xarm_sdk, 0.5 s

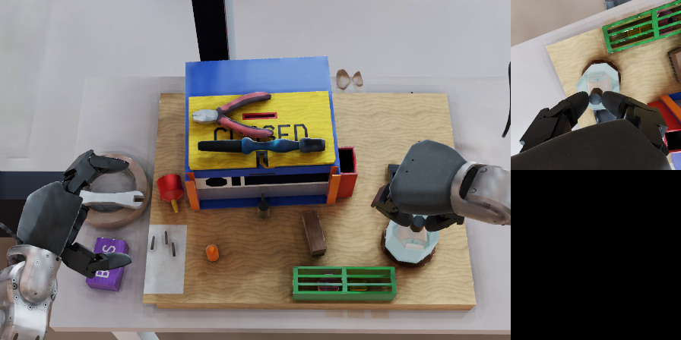R 333 -178 108, -6 -13 -99, 25 96 -14, 15, tips -11 65 125, -11 89 123, -47 34 57. L 313 181 148, 24 -88 -41, 92 7 38, 95, tips 36 23 118, 36 134 125, 51 33 44. Camera 3 2 892, 45 3 -89, 4 -100 -1
right.set_servo_cartesian([333.4, -177.8, 107.9, -171.7, -1.2, 165.0])
right.set_gripper_position(135)
right.move_thumb(-10.7, 65.4, 125.0)
right.move_index(-10.6, 88.7, 122.7)
right.move_middle(-47.3, 34.2, 56.8)
left.set_servo_cartesian([312.8, 181.5, 148.1, 136.8, 56.2, 56.5])
left.set_gripper_position(850)
left.move_thumb(35.7, 23.0, 118.0)
left.move_index(36.0, 133.8, 124.6)
left.move_middle(51.0, 33.2, 44.3)

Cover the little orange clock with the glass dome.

right.set_servo_cartesian([334.7, -177.0, 107.6, -172.4, -0.9, 164.9])
right.set_gripper_position(0)
right.move_thumb(-10.6, 66.2, 124.6)
right.move_index(-10.6, 88.8, 122.8)
